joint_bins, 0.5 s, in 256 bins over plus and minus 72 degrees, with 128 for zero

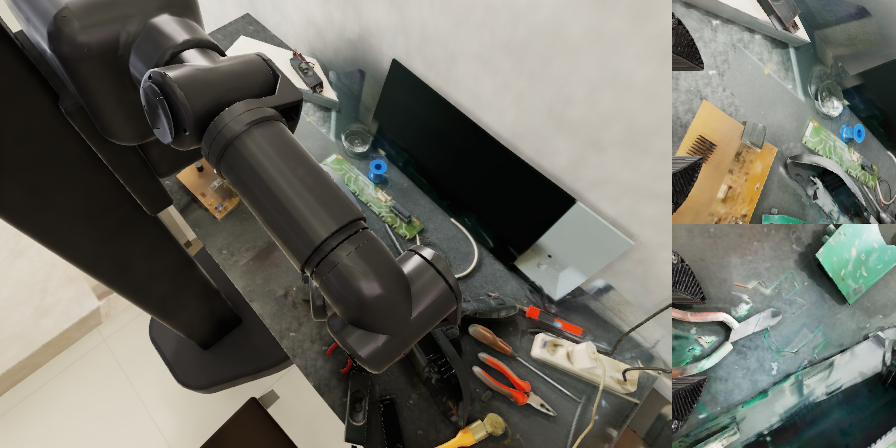R joints 16 -84 62 -117 -32 4 -12, 100 -281 16, 26 37 -89, 82 -57 0, 58. L joints -34 103 -95 -128 37 -11 -6, 212 259 173, 36 -61 -71, -86 -51 0, 68. Camera -115 -567 957, 30 35 -89, 75 -66 0

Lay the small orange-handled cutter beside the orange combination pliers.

135 113 133 122 121 109 116 116 128 128 128 128 128 128 128 166
